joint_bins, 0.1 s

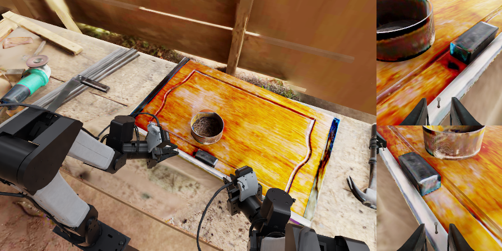R joints 12 99 14 57 -37 -17, 301 -67 49, 58 72 -37, 78 -63 0, 21. L joints 6 97 20 38 51 31, 320 131 49, 57 -72 -39, -78 -62 0, 21. Camera 27 -60 691, 51 24 -82, 43 -90 0

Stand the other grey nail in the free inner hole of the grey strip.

127 120 128 119 127 127 56 129 121 128 119 128 130 53
